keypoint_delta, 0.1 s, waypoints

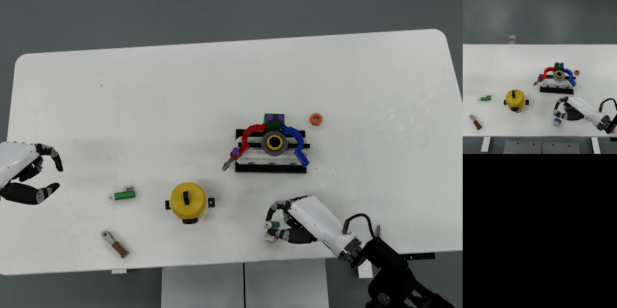R 76 856 115, -93 33 -13, -16 -6 99, 15, tips -41 130 186, -46 167 205, -49 122 152, -69 128 142, -89 134 133. L -320 740 188, 65 76 -1, 12 -9 99, 22, tips 37 100 198, 41 157 210, 44 111 155, 65 115 148, 87 119 142. Camera 959, 0 95 30, 100 0 0

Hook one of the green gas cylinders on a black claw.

R482506497491479517497481488i500500500m500500500r500500500l500500500 L500500500501500505500500496t500501500i500499500
